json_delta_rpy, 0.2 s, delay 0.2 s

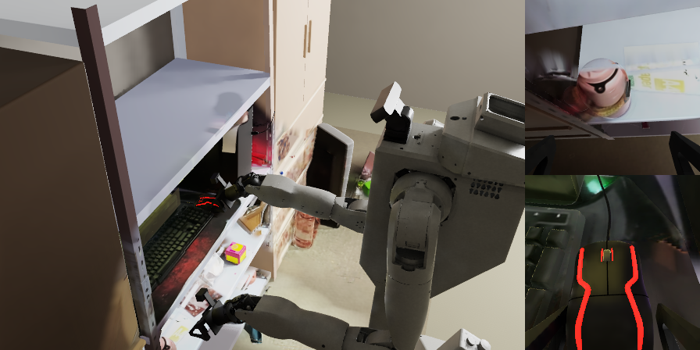R 780 -195 27, 78 8 -62, 9 -100 -1, 69. L 598 299 -71, 77 9 -63, -2 -99 -16, 89. Base. Camera -18 1280 1304, 31 -77 -56, -93 -37 0

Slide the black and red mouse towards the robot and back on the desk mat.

{"right": {"position": {"x": 0.0, "y": 1.8, "z": 0.1}, "rotation": {"roll": -0.2, "pitch": 0.0, "yaw": 0.0}, "grip": 0.65}}
